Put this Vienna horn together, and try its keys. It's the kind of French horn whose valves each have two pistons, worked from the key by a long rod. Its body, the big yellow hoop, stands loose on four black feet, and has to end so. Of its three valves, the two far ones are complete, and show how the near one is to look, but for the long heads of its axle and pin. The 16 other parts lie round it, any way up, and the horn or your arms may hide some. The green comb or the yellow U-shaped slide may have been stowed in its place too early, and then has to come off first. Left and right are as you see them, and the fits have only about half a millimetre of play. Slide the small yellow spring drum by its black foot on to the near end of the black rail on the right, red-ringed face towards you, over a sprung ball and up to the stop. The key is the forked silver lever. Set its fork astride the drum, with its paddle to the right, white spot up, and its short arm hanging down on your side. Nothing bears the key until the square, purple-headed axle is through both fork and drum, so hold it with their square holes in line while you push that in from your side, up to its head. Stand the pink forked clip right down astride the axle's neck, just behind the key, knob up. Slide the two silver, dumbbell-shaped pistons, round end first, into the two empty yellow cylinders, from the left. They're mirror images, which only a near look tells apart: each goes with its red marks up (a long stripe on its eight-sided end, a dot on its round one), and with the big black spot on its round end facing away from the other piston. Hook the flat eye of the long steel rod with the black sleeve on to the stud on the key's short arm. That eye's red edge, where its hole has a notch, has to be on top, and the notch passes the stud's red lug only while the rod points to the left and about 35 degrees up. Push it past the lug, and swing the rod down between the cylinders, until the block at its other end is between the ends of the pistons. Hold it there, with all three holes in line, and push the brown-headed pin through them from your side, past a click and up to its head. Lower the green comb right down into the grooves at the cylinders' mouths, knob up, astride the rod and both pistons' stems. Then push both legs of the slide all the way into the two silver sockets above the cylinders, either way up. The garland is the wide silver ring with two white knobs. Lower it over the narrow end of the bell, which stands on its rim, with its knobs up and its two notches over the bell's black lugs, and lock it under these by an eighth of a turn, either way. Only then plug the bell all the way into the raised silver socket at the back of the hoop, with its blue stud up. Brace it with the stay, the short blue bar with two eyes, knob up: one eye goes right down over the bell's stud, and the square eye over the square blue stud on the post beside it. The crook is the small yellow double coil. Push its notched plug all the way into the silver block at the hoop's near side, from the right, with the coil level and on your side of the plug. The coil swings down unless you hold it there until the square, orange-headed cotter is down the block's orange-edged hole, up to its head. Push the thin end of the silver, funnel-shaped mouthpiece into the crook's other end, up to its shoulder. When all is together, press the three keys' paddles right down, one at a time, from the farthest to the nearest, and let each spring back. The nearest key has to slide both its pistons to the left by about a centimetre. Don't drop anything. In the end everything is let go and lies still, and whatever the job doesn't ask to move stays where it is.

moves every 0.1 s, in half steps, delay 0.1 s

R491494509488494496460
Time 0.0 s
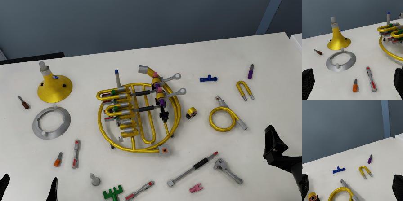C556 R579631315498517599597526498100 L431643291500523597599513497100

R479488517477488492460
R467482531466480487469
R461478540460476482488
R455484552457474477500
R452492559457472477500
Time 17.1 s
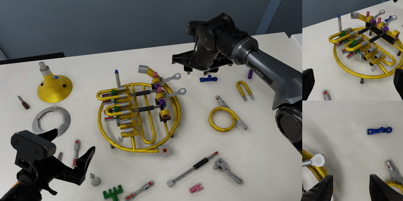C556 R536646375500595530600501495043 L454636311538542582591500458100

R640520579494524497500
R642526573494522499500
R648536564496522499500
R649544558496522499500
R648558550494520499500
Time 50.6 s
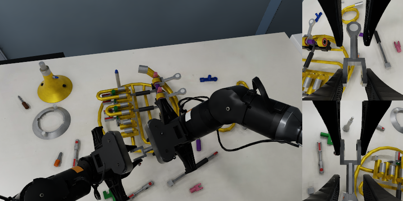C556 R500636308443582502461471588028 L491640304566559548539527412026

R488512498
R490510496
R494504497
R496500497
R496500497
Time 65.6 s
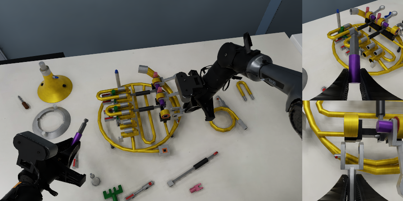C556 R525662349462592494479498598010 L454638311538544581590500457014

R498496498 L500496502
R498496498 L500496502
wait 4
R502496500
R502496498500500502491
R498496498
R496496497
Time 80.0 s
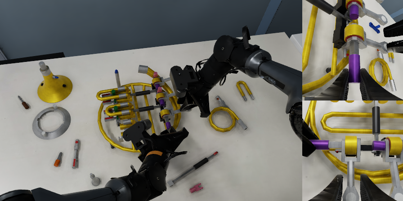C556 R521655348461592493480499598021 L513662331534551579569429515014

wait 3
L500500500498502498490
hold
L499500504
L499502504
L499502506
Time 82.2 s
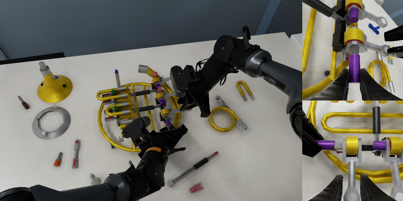C556 R521655348461592493480499598021 L513662333535551579568428516014

L496500515
L496500514
L497500508
L497500504
L497500504
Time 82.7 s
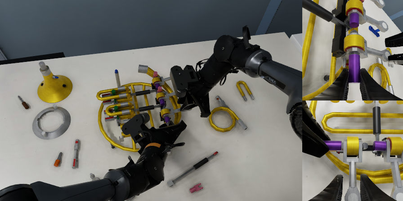C556 R521655348461592493480499598021 L512662336535551579567428516014

L497500504
hold
hold
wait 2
L500500498
L503500494500498502490
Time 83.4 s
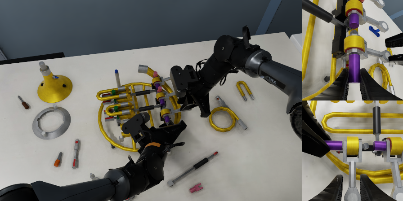C556 R521655348461592493480499598021 L512662336535551579568429516014

L502500498
L500498502
L499500504
L499500504
hold
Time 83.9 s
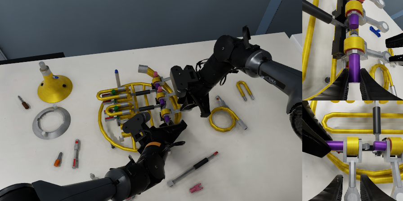C556 R521655348461592493480499598021 L512662336534551579569430516014

hold
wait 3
L502500498500500500490
L500500498500502500514
L500500498500502500512
L500500498500500500509
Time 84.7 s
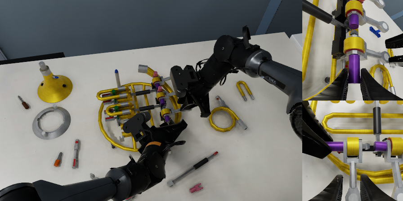C556 R521655348461592493480499598021 L512662337534551579569429516020

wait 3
L495496493
L492492485
L492492487
L491490482
L493490481
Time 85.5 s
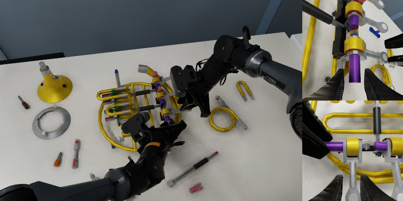C556 R521655348461592493480499598021 L512662336534551579569429516025

L491490478
L491492478
L491490478
L491492480
L494494485
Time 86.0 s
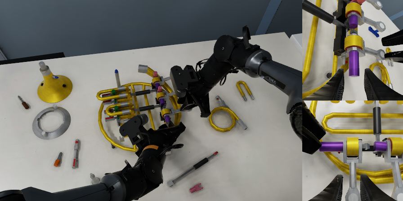C556 R521655348461592493480499598021 L511660333534551579569429516025

L496498487
L498500490
L497500491
L497498491
L495498493
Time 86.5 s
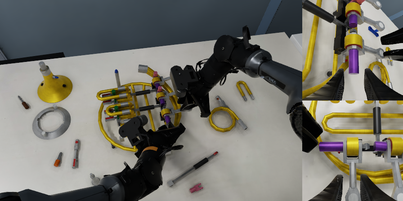C556 R521655348461592493480499598021 L511659332534551579569429516025

L497498493
L499500496
hold
hold
hold
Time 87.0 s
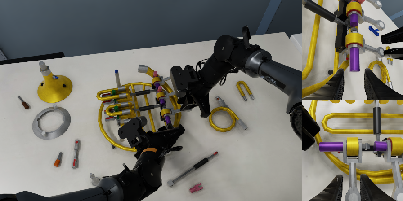C556 R521655348461592493480499598021 L510659331534551579569429516025

hold
R498496488501510496500
R496490475499518494500
R516492478504534485500
R534500487511546480500
R564502508522560475500 L498502498505508509509
R581498525530570476500 L497506493511516518509
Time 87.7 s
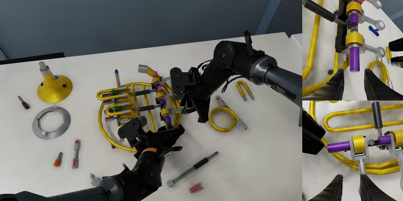C556 R523652344468595502498497600021 L510659331534551579569430516027

R591488539537574482500 L498508486520528529505
R592480547544574489500 L501506480527536537500
R586468548551570500500 L509504469532546541500
R580460547555564509500 L516502462536554544500
R565450540556554519500 L524504449536560542500
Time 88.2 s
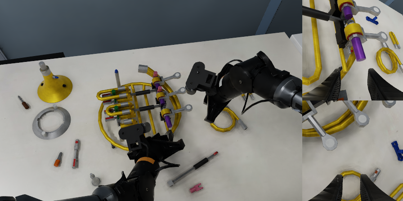C556 R541648350489591540544469584021 L509662327540549578584446491033

R553444537556546527500 L530506440536564542500
R533442521552536541500 L532510426535568538500
R517442507550526552500 L535514418533570536500
R496446477544510566500 L535518406530572531500
R479450454539498575500 L535522396526572526500
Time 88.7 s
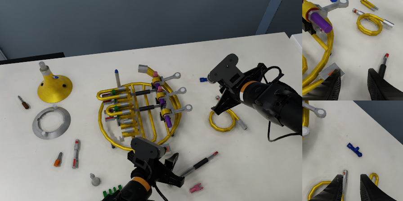C556 R550637354487567573574458552021 L513665313559547565579478443033

R466460432531484576500 L530524397521564522500
R460466421525478573500 L527526403518558517500
R452494405507468562500 L527530419512548512500
R450518395493462547500 L525534431509542509500
R464538409482464527500 L534548463505528507500
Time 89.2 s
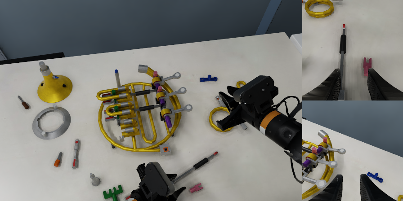C556 R545630341454539580583487554021 L518670294575549543551498414033

R479550426480468511500 L540558488501514504500
R491538456485478504500 L530542501
R494524475491488503500 L521518505
R494512487493494503500 L511504506
R497510491495498503500 L507502505
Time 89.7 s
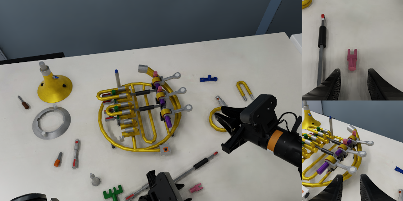C556 R542635330440541569574497567021 L523678291578551536542501409033

R497510493 L508502503
R497510493 L506502503
R499508496 L506502503
R498504498
hold
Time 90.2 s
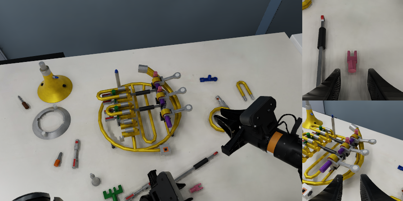C556 R541636329438541567574499568021 L524678291578551537542501409033

hold
hold
hold
L505508507
L510516512
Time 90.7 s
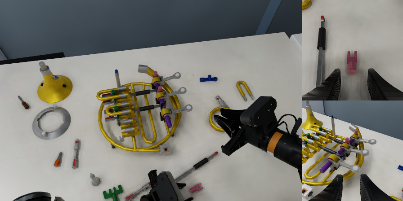C556 R541636329438541568574500567021 L524678291578551537542501409033

L511516510
L511514510
L511512508
L511510508
L509508507
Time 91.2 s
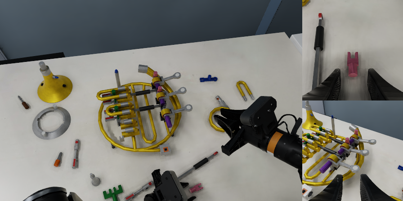C556 R541636329438541568574500567021 L527682293578551537542501409033

L511508506500500500494
L511508506500500500494
L511506506
L505504505
hold
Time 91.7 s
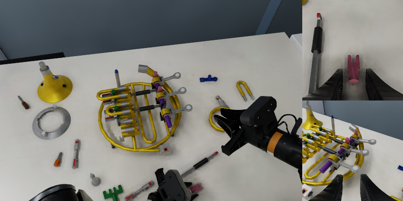C556 R541636329438541568574500567021 L529683294578551537542501409028

hold
hold
L500500500498500500482
L500500500498500500482
L498500500500500500491
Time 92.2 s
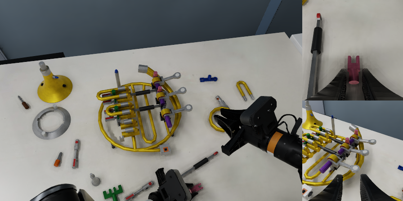C556 R541636329438541568574500567021 L529683294578551537542501409015

hold
hold
hold
L498502500500500500488
L500502500500500500488
L500500500500500500490
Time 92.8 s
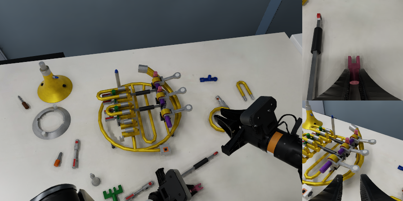C556 R541636329439541568574500567021 L529683294578551537542500409011

L500500500500500500490
L500500500500500500490
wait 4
R519500511500508500500 L500478498
R537500522498516500500 L500458498
R567500535498528500500 L511448508507508509490
R589500542500536500500 L522448516514514516490
R595498539500538498500 L534458528526522530490
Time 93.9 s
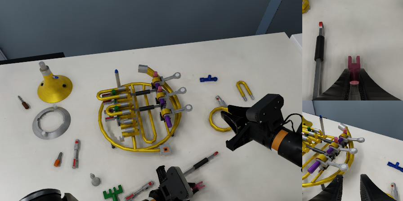C556 R548636333446541574580499559021 L530678295578552536541502409011

R590498532500536500500 L541464537535530538490
R558498519500522500500 L539466551543538549490
R529498509500512500500 L533466560548542556490
R510498504 L524464568551544561490
R504498503 L515464571551544563490
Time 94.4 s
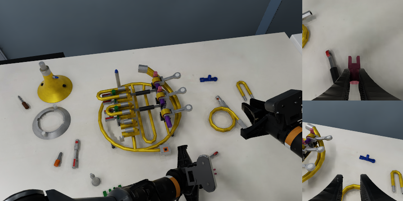C556 R561636337460541582590499544021 L538671304569564533514533407011

L503464571549544564490
L493468572544544566490
L479468572542546569490
L470468572538546569490
L458464572534544570490
